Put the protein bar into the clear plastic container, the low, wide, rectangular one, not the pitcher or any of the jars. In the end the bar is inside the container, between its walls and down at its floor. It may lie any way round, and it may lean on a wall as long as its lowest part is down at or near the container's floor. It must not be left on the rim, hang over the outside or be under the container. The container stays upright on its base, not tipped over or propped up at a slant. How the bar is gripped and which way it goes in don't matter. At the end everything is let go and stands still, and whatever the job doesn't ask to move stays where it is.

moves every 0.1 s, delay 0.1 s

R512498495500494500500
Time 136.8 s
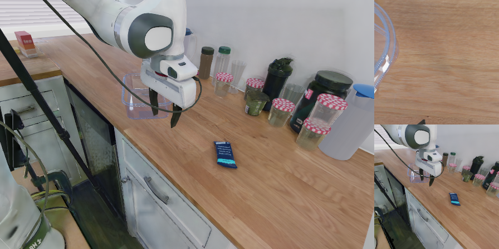C537 R491600384500600502571502430080e420485301

R524496490500488500500
R538496485500483500500
R547496483499481500500
R541497488498485499500
R542500488498484499500
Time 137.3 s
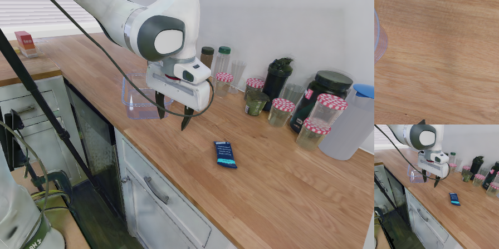C537 R500599379499600504582503443080e422485301

R542501488497481499500
R536500490497484499500
R540502488497483499500
R543504486497482499500
R537504488497484499500
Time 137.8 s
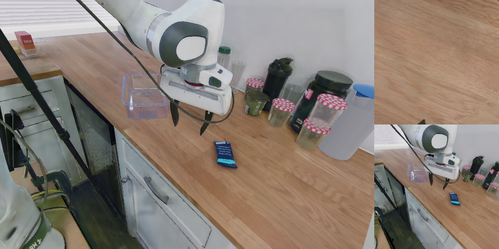C537 R512600374499600503592502461080e428485304

R541507487497484499500
R544509487497482499500
R538507489498484499500
R538509489498485499500
R535509491498486498500
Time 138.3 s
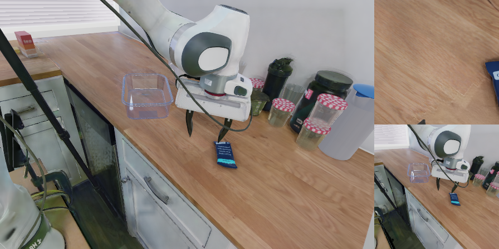C537 R525604369498600502598502481080e436487308

R532508493498487498500
R529507494498488498500
R526505495499492499500
R523504495499494499500
R520503496499496499500
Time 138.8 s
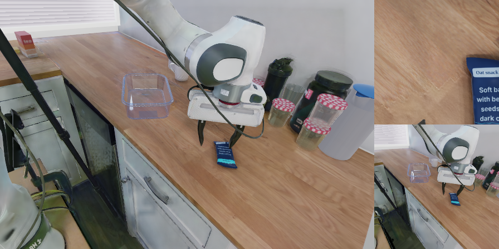C537 R533607366498600500600502495080e442488311

R517502497
R516502498
R516502498
R516502498
R514501499
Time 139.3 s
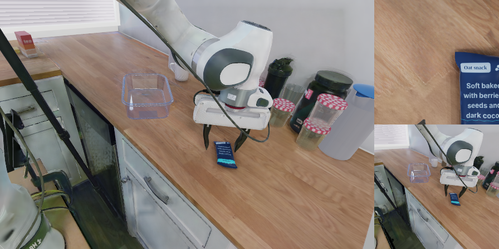C537 R537609364498600500600502497080e444489313

R511500500
R509498501
R507498501
R507497501
R507498501
R506498501
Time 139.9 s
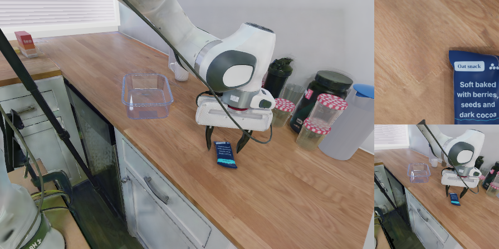C537 R539609364499600500600501497080e446490314

R504499500
R502500500
hold
hold
hold
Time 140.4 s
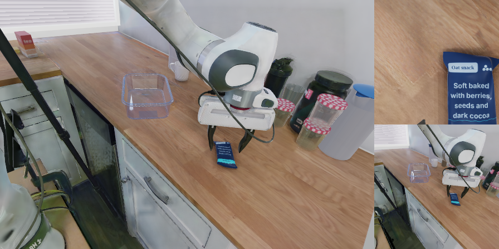C537 R541609364499600500600501498080e446490314

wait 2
R500501502
R501502504
R502503506
R503504508
R503505509
R503505509
R503506510
R503506510
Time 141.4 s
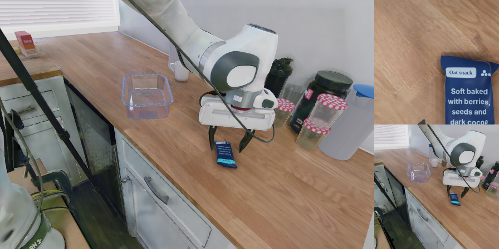C537 R542610366499600499600501498080e448491315

R502506510
R502507510
R502507510
R501506509
R501507509
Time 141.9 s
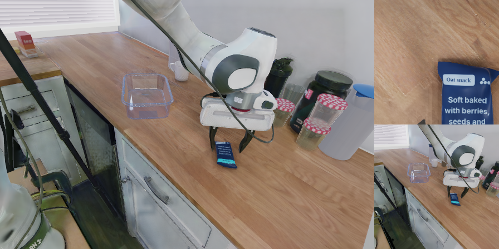C537 R543613367499600499600501499080e450492317

R500508508
R500508507
R499509506
R498509505
R497508505
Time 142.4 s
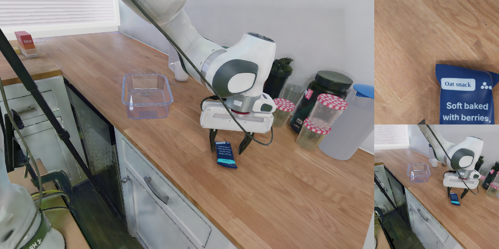C537 R543615368499600499600501499080e452493318

R496508505
R495509504
R494508504
R494506503
R494504503
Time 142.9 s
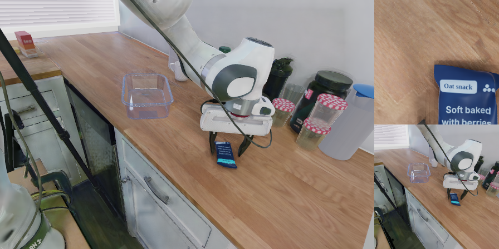C537 R543618368499600499600501499080e453494319

R494502503
R494502503
R494502503
R494501503
R494501502
R495499502
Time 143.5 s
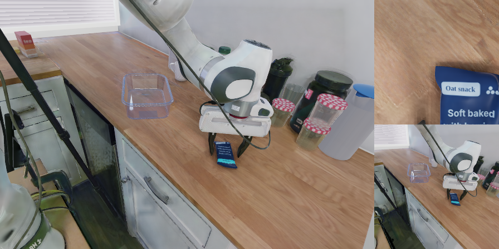C537 R543619369499600499600501499080e453494319

R496498501501500500460
R497497501500500500460
R498497500500500500460
R498496500500500500460
R499497499500500500460
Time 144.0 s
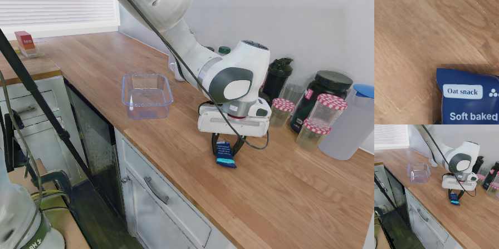C537 R542620369499600499600501498052e453494319

R499497499500500500460
R499498498
hold
hold
hold
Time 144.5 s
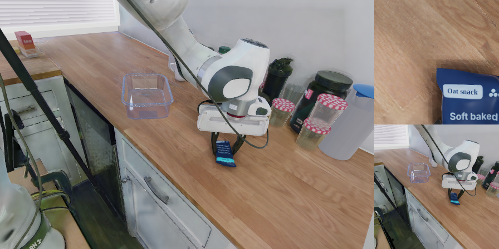C537 R542619369500600499600500498052e452493319

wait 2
R496487504
R492473508
R484456516
R478443523
R470441532
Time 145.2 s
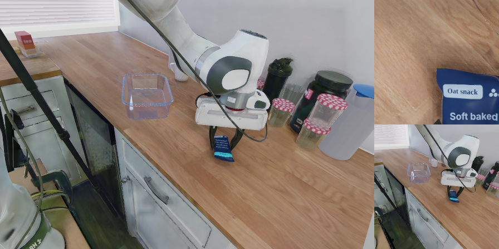C537 R538612372499600499600501498052e448492317

R464445538
R465459537
R468471534
R473480530
R485489519
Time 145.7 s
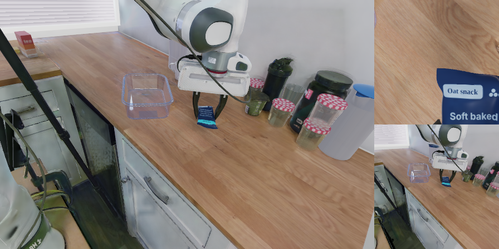C537 R523594386498600501600502498052e438488313

R485491520
R483492522
R478490528
R484491522
R482491524
